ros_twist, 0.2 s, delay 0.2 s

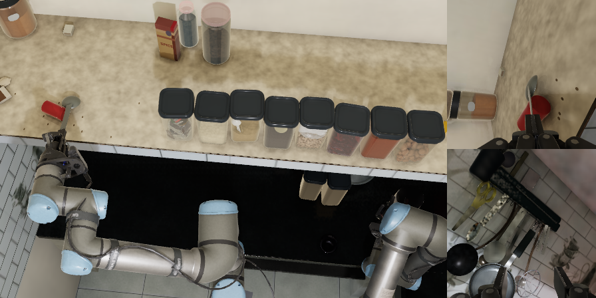R 538 -236 451, 97 -13 23, -24 -80 56, 50. L 235 895 962, 88 31 -36, -25 -34 -90, 2. Camera -325 240 2228, 45 12 -89, 27 -96 0

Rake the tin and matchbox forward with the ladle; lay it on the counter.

right_twist: {linear: {x: 0.000, y: 0.000, z: 0.000}, angular: {x: 0.00, y: 0.00, z: 0.00}}
right_gripper: {position: 0.050}
left_twist: {linear: {x: 0.074, y: 0.036, z: 0.052}, angular: {x: -0.07, y: 0.05, z: 0.07}}
left_gripper: {position: 0.000}
